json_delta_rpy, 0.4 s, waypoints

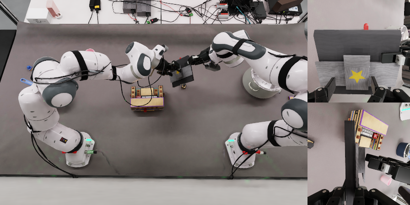R 437 -165 268, 0 70 -71, -25 69 68, 15. L 395 -97 239, -2 -73 -69, -3 -69 73, 69. Camera -154 26 1214, 34 1 -94, 1 -100 -1

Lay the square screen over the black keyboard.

{"right": {"position": {"x": 0.0, "y": -0.1, "z": 0.0}, "rotation": {"roll": 0.0, "pitch": -0.2, "yaw": 0.2}, "grip": 0.00}, "left": {"position": {"x": 0.4, "y": -15.2, "z": -8.6}, "rotation": {"roll": -0.8, "pitch": -1.1, "yaw": 0.1}, "grip": 0.77}}
